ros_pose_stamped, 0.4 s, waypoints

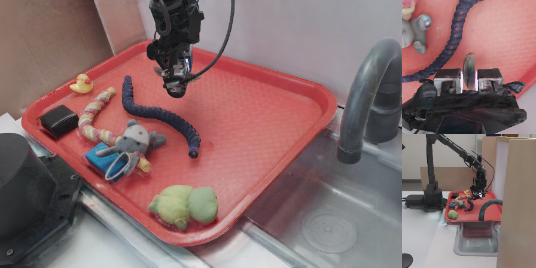R 258 -29 66, 0 0 -100, 79 62 0, 15. Camera 16 -388 323, 44 62 -65, 71 -68 -18
pose: {position: {x: 0.2582, y: -0.0288, z: 0.0660}, orientation: {x: -0.438, y: -0.899, z: 0.000, w: 0.002}}
gripper: {position: 0.0150}

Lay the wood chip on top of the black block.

pose: {position: {x: 0.1964, y: 0.0337, z: 0.1000}, orientation: {x: -0.269, y: -0.963, z: 0.000, w: -0.007}}
gripper: {position: 0.0000}
